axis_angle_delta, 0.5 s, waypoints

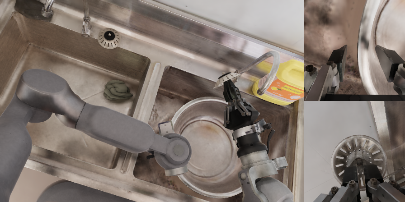R 476 -181 256, 87 48 -10, -25 26 -93, 11. L 313 -164 -104, 14 -19 -97, 48 -84 23, 42. Camera 139 49 863, 34 -9 -94, 29 -94 19

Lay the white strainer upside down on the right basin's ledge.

right position: -2.1 -0.6 -5.8; rotation: -0.68 -0.64 0.35 12.6; gripper: 0.0
left position: 1.3 1.1 6.6; rotation: -0.93 -0.29 -0.21 7.2; gripper: 4.2
